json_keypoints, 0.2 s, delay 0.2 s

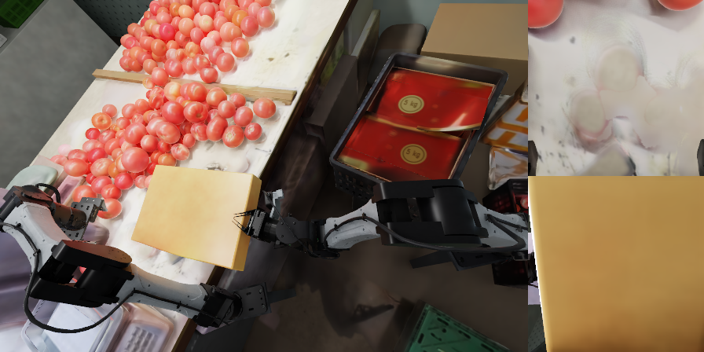R 199 235 135, 52 85 -1, 0 -1 -100, 46. L 302 683 187, 10 29 -95, 94 -34 0, 98. Camera -7 7 728, 45 19 -87, -20 -93 -31
{"right": {"points": [136.5, 132.9, 136.2, 199.5, 235.5, 167.8, 199.3, 234.7, 101.9]}, "left": {"points": [289.8, 648.4, 301.2, 357.4, 663.0, 186.8, 246.1, 702.6, 187.0]}}

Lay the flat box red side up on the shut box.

{"right": {"points": [134.1, 131.1, 142.8, 198.7, 232.9, 165.0, 200.2, 230.5, 115.1]}, "left": {"points": [289.6, 648.2, 299.6, 356.8, 662.3, 184.8, 245.4, 701.9, 185.3]}}
